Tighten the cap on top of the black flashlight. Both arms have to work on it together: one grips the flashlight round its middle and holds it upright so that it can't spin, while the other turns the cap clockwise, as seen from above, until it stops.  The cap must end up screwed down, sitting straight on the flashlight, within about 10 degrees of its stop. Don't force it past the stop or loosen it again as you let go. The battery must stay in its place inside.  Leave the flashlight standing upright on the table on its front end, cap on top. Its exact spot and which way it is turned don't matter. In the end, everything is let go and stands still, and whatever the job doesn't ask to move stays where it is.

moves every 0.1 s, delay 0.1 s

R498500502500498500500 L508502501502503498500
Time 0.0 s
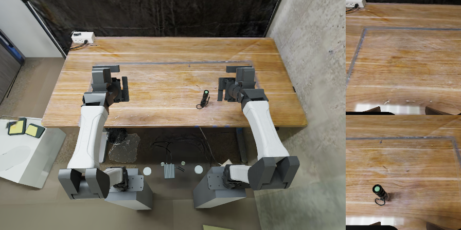C561 R563678373498569572600500503074 L438672368496566575600500505073

R497501505499496501500 L516503502504506497500
R496501508499493500500 L528509504506511494500
R495503510499490499500 L539519505506516492500
R494510513497485498495 L553535509505522490500
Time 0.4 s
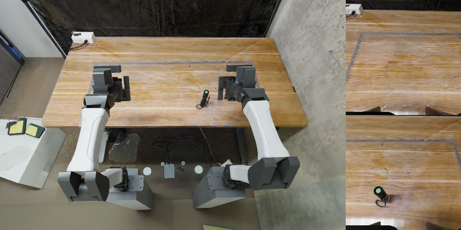C561 R562675374497568574600500505074 L442671369502562579600498500073

R493516514495482498495 L563545514504526488500
R491517516495479498495 L572546516505529486500
R489517516496477498500 L577544519507531485500
R488516516497475498495 L579543520507532484494
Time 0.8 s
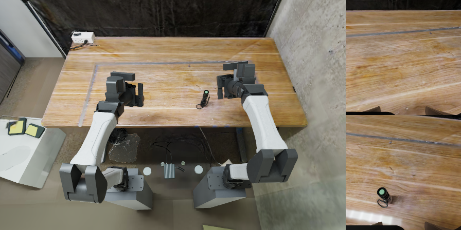C561 R561678378488569571598498519067 L459683373527556578596488475073

R488516516498475498500 L579541518507532484494
R488516516499474499500 L580532521509533484500
R488516516500474499500 L582524522511533483500
R488516515501475499494 L582523519513533483500
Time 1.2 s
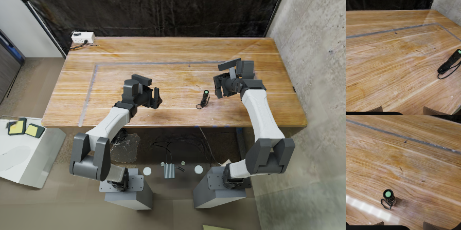C561 R558680382474570566592496540064 L482696381557546568581478446067

R488516515501475500494 L582523517514534483500
R487516515502475500495 L580517515516533483494
R488516515502476501500 L578513513518533483494
R488517511502478501500 L570508507519530484500
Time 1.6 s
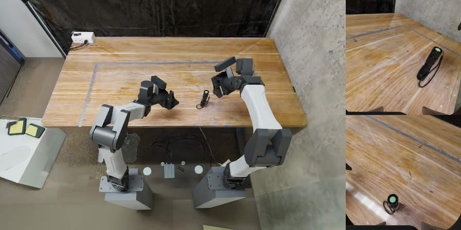C561 R555683387461569561581494559055 L506707388582531549557475422060

R489516509501480502500 L563506503519528485500
R489516506501483502500 L550504498517523487500
R490516505500486502500 L541504496515520489500
R493515501499490501500 L525506495510513493500
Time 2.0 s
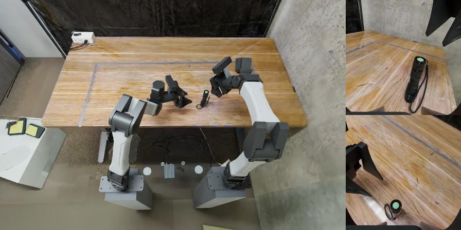C561 R552685389451567555570493571054 L525709392595511531532486406060

R496514499498493501500 L513509497505508496500
R497513498497495501500 L505511496500504499500
R498513498497497501500 L503514496498503500500
R498514498496497501500 L502517495497503501500
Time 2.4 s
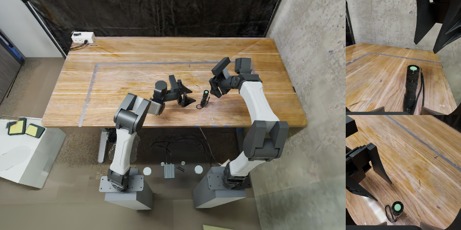C561 R551686389448566554566491574054 L529707393597504525525494403060

R498514498496498501500 L502518495496502501500
R498514498496498501500 L501519495496502501500
R498514498496498501500 L501519495495502502500
R498514498496498501500 L501520495495502502500
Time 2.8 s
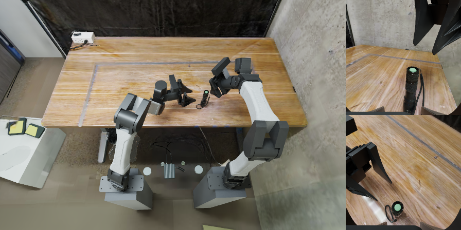C561 R551686389448566554566491574054 L529706393597503524524495403060

R498514498496498501500 L501521495495502502500
R498513498496498501500 L501521495495502502500
R499511498496498501500 L501521495495502502500
R499508497497499501500 L501520495495502502500
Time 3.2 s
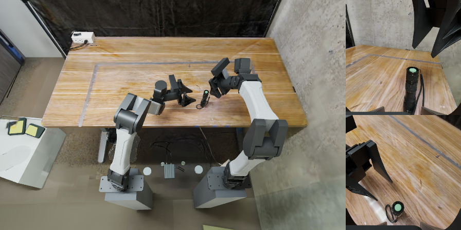C561 R551687390447567552565492575054 L529706393597503524524495403060

R500505497 L501521495495502502500
R500503496 L501518495495502502500
R500503497 L501514496496501501500
R500503497 L501513496496501501500
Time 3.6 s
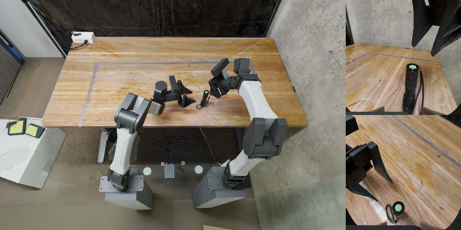C561 R551688390447567552565493576054 L529708393597503523524494403060

R500504496 L501513496496501501500
R500504496 L501513496496501501500
R500504496 L501513496496501501500
R500504496 L501513496496501501500
R500504497 L501512496497501501500
R500504496 L501508497
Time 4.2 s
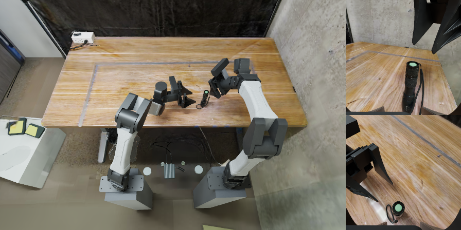C561 R551688390447567552565493576054 L529710393597504523523492403060

R501504497 L501503497
R501504497 L501501498
R501504497 L501501498
R501504497 L501501498
R501504497 L501501498
R501504497 L501501498
R500503497 L501501498
R500504497 L501501498
R500503497
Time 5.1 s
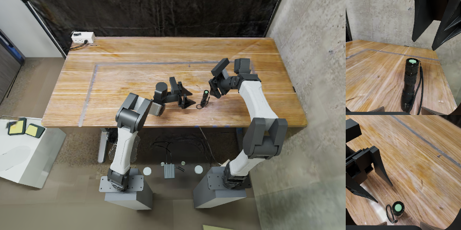C561 R551688390447567552565493576054 L529711392597505523523491403060

R500503497
R500504497
R500504497
R497507497497499500500 L504502499
R495511497496498500500 L508502498500502500500
R490517500495497500500 L519503498502503499500
R485521503494496500500 L528501500503505498500
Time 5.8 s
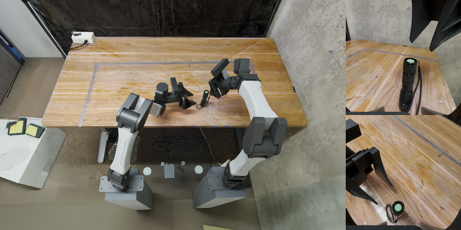C561 R551690390446568551565494576054 L531712391598505521522491403060

R483522506493495500500 L534497502505505497495
R479520509494494500500 L535494503506505496495
R480512511497495500496 L530493504506504497500
R482504511499495500500 L525494506505503497500
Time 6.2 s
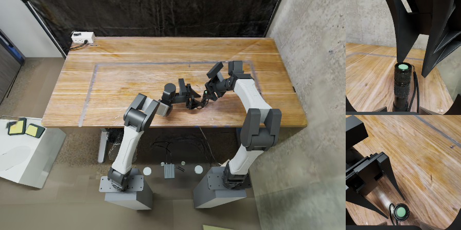C561 R547699391445572542562502579053 L542713391599502514514494401053

R486497510501496500500 L516495506503502498500
R489494509501497500500 L510497506
R491493507502498500480 L505497505502500499460
R492492507502498500480 L504497504501500499460
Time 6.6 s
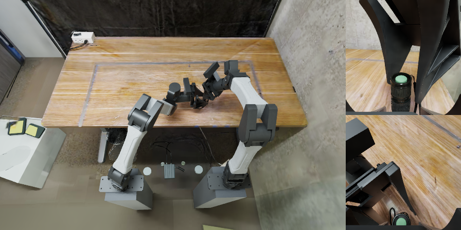C561 R545702393444573539560503580044 L547712392599500512512498401048

R492492506502498500474 L504498503501500500460
R492492508503499500487 L504498501501501500479
R492492508503499500488 L504498500501500500480
R492492508503499500489 L503498500501500500480
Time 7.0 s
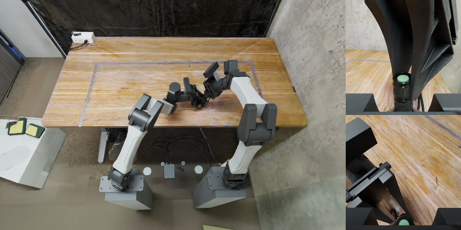C561 R545702392443573538560504580024 L548712393599499512512498401022

R492492508503499500489 L503498500501500500480
R492492508503499500489 L503498500
R493492508504502499490 L503498500
R493491509505506499490 L503498500
R494492510505516499490 L503498500
R495492510505525498490 L503498500
R496491510505533499490 L503498499
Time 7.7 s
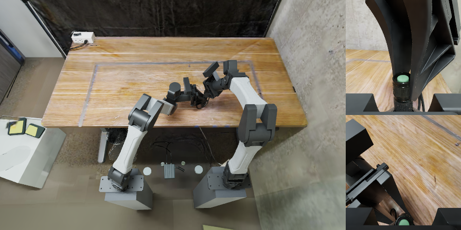C561 R545702393447574542565504576024 L547712393599499513513498401022

R498491511505539500490 L503498499
R499491511505542501506 L503498498
R500491510506544501500 L503498498
R502492511505545501500 L503498498
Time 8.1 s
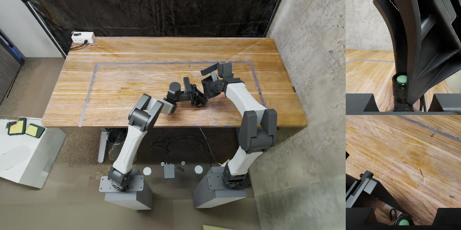C561 R544702393466575557586501551025 L548712393599499513513498401022

R503492511505545501500 L502498497
R504493510505542501500 L502498497
R505494509505538501500 L502498496
R506493508505530502500 L502498496
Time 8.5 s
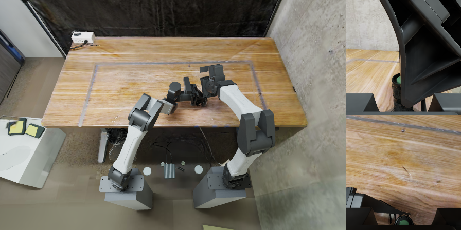C561 R544702393490576565598498518025 L548712394599499514514498401021

R506492509506524503500 L502499496
R506493509505518503500 L502498497
R505492509505513502500 L502498497
R505492509505511502527 L501498498
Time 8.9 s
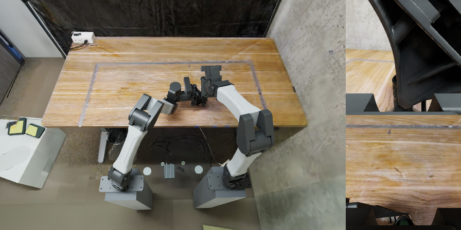C561 R544702393500575566600498503025 L548712393599499513513498401021

R504491509505509501527 L501499498
R503491509505508501519 L500498498501501500506
R499491509505505502500 L500498498
R495486500506503502500 L500498498501501500540
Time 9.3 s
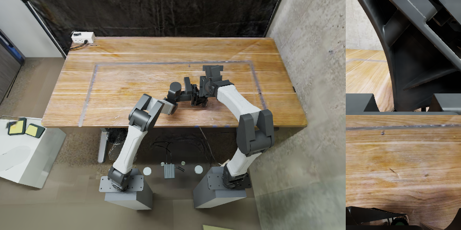C561 R546702394503575566600498497052 L548712393599499513513498401021

R493481491507502502500 L500499498501501500540
R492470481510500503500 L498498499501501500537
R493459473513500503500 L494498501501500500516
R495448472516500504500 L469492505498495501500
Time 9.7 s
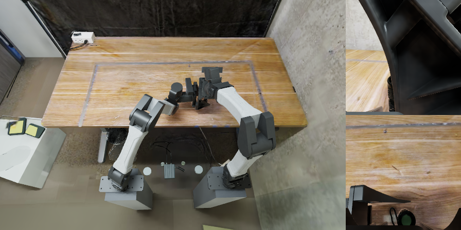C561 R545700390502574567600499499052 L550712391599500510510498401066

R496447473517500505500 L445486506495490503500
R499460478514501504500 L432483504494487503500
R500474482510501503500 L427470510497485502500
R502485494506503502500 L453471512501489499500
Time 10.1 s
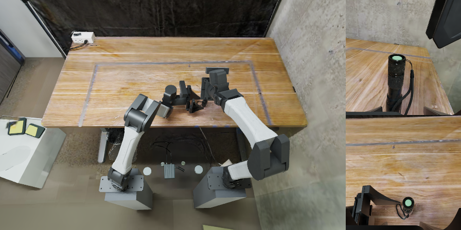C561 R544686382497564577600503502052 L538715388599505515516491402067

R503489502505504501500 L478483508502495499500
R503491503504504501500 L492493505
R503491503504504501500 L494497502
R503491503504504501500 L494497502
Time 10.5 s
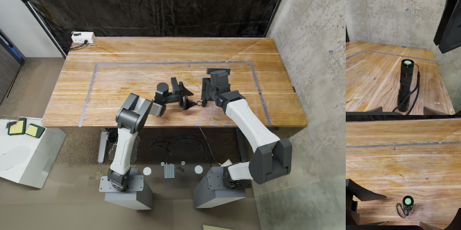C561 R544685381496563578600504502052 L531710390598504521521492403067

R502491503504503501500 L494497502
R502491503504503501500 L494497502
R503491503504503501500 L494497502
R503491503504503501500 L494497502
R502491503504503501500 L494497502
R502491503504503501500 L495497501
R503491503504503501500 L496497501
R503491503504503501500 L497495502
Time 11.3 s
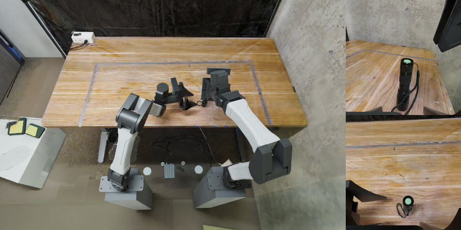C561 R544685381496563578600504501052 L531711390598505521521491403067

R503491503504503501500 L497494502
R502491503504503501500 L497494503
R502491503504503501500 L497493503
R503491503504503500500 L498493503
R503491503504503500500 L498493503
R503491503504503500500 L498493503
R503491503504503500500 L498493503
R503491503504503500500 L497493503
R502491503504502501500 L498494502
